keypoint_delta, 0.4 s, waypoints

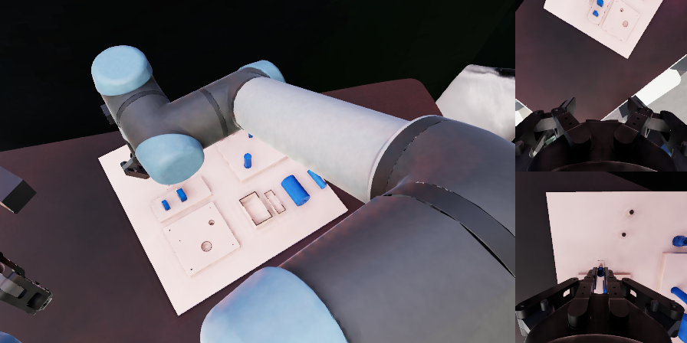R -183 689 377, -1 100 0, 85 0 53, 12. L -280 464 112, 0 100 -3, 87 -2 -49, 85. Camera 753, 0 88 48, 100 0 0

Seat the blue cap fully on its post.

R499509501511500505492500493 L500500500
